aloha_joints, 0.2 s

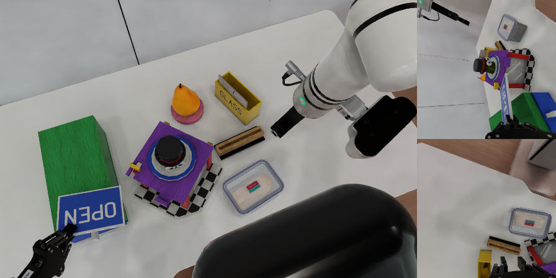R joints 67 62 -134 -118 -100 -84 61, 303 -175 228, 21 -1 -98, -35 93 -8, 26. L joints 31 -99 82 93 -114 -66 -180, 268 251 185, 68 -62 -39, -34 20 -92, 4. Camera 99 56 767, 38 -15 -91, -36 -93 0
[0.546, -1.721, 1.437, 1.624, -1.984, -1.150, -3.139, 0.06, 1.163, 1.080, -2.332, -2.064, -1.737, -1.463, 1.067, 0.42]

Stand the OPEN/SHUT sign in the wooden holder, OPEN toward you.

[0.559, -1.527, 1.473, 1.967, -1.864, -1.078, -3.564, 0.00, 1.384, 1.155, -2.291, -2.017, -1.555, -1.586, 1.028, 0.42]
